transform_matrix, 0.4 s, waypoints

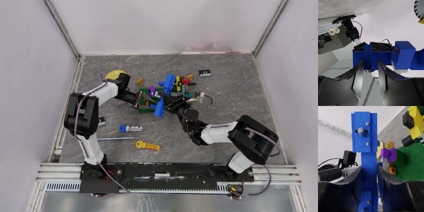R 315 -6 188, 93 35 1, 18 -45 -87, 30. L 283 60 157, -17 -90 -40, 87 -32 37, 28. Camera -160 0 962, 48 4 -88, 2 -100 -3
right matrix: 0.304 0.184 0.935 0.315 -0.818 -0.452 0.355 -0.006 0.488 -0.873 0.013 0.188; gripper: 0.030
left matrix: 0.463 0.870 -0.168 0.283 0.284 -0.325 -0.902 0.060 -0.840 0.370 -0.398 0.157; gripper: 0.028

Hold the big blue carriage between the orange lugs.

right matrix: 0.301 0.189 0.935 0.315 -0.827 -0.435 0.355 -0.007 0.474 -0.880 0.026 0.194; gripper: 0.000
left matrix: 0.463 0.870 -0.168 0.282 0.284 -0.325 -0.902 0.060 -0.840 0.370 -0.398 0.158; gripper: 0.029
